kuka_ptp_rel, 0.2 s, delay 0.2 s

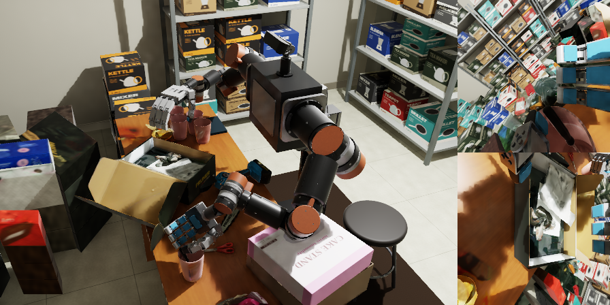R joints 119 -43 43 107 -41 0 -86, 393 -313 251, 5 15 -99, -98 -17 -7, 126, tips -101 -37 149, -153 -186 136, -124 -205 134, -97 -224 130. L joints -139 -55 -44 94 102 70 113, 578 378 130, 91 37 -18, 31 -90 -29, 29, tips -99 68 134, -95 109 132, -67 122 128, -40 135 122. Camera 786 1472 1305, -28 -78 -56, -94 34 0

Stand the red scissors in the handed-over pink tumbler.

R: GRIP(128.2)
L: PTP_REL {A1 -2.58, A2 0.08, A3 -0.33, A4 1.74, A5 -0.86, A6 2.27, A7 -2.98}
L: GRIP(31.7)
